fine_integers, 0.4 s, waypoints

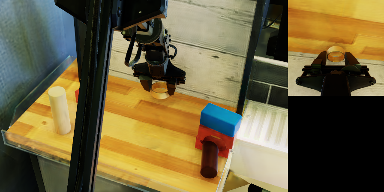R 441 106 41, 38 6 -92, -19 98 -2, 39. Camera -144 -138 534, 70 33 -64, 43 -90 0
44072,10590,4076,-2673,27380,295,3897

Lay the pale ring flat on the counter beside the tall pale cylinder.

38405,14662,5451,-9100,26115,1700,3176
